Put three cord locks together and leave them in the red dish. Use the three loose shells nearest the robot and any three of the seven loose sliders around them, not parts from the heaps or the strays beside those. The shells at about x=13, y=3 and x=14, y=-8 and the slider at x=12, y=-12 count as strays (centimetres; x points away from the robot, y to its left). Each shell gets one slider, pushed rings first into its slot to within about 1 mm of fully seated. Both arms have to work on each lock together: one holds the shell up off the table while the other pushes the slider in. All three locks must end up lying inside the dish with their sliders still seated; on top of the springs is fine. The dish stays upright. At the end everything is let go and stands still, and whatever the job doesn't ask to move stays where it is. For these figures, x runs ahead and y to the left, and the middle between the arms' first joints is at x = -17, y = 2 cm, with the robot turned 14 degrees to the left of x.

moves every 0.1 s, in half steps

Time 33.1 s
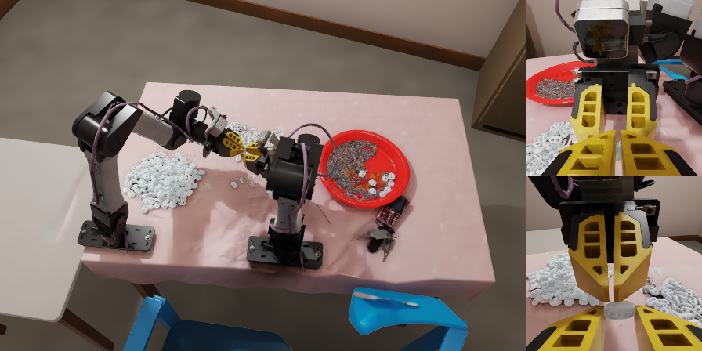C559 R482763428409509541541500591020 L483758425592511462462500408003

R498508495 L503484501506502495500
R500506496 L502486499505502496500
R500504496 L502490499505502496500
R498502496 L501494502
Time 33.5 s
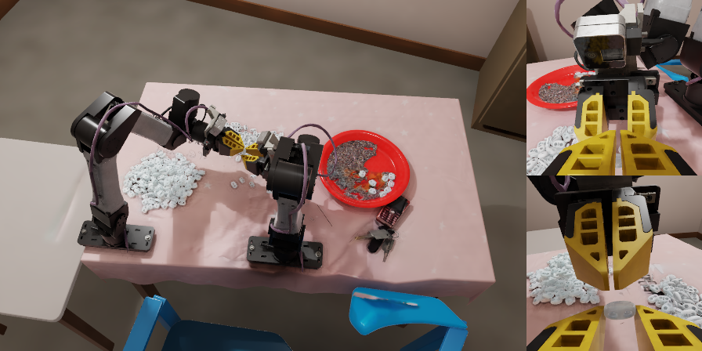C559 R482764428410510542542502591020 L483756425592510462461504408003

R498502496 L501496502
hold
hold
hold
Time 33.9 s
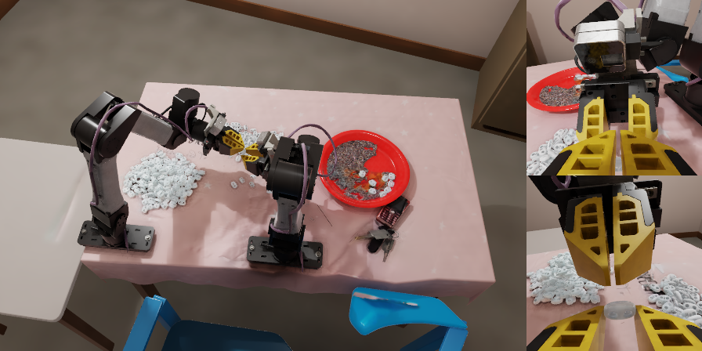C559 R482764428410510541542502591020 L483755426592509461461505408003

hold
hold
hold
hold
